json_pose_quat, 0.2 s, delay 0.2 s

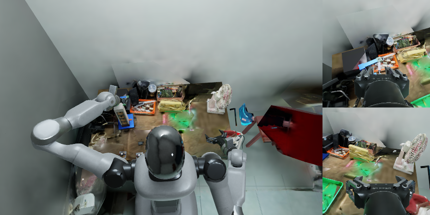R 302 -347 242, 79 21 -57, 25 -97 0, 102. L 545 246 350, 53 -19 -83, -33 -95 0, 36. Camera -193 9 1502, 49 -1 -87, -6 -100 -2
{"right": {"position": [0.302, -0.347, 0.242], "rotation": [0.059, -0.880, -0.111, -0.458], "gripper": 0.102}, "left": {"position": [0.545, 0.246, 0.350], "rotation": [0.050, 0.943, -0.157, 0.289], "gripper": 0.036}}

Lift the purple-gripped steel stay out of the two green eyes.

{"left": {"position": [0.551, 0.244, 0.339], "rotation": [0.049, 0.943, -0.157, 0.289], "gripper": 0.035}}
